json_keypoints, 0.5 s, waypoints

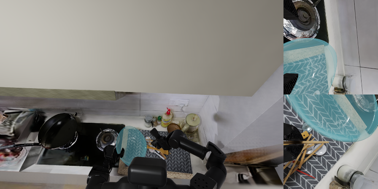R 437 -75 148, 37 30 -88, 69 -72 5, 6. L 376 231 182, 81 -11 -57, -16 -99 -3, 105. Camera -79 31 1390, 65 1 -76, 3 -100 2
{"right": {"points": [392.7, -110.5, 254.0, 427.8, -65.7, 147.5, 445.8, -84.3, 148.8]}, "left": {"points": [279.0, 244.5, 250.2, 366.8, 169.5, 179.6, 386.2, 293.1, 183.4]}}

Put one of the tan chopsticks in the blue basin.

{"right": {"points": [423.6, -12.8, 256.5, 453.8, 38.9, 152.0, 459.5, 20.5, 146.5]}}
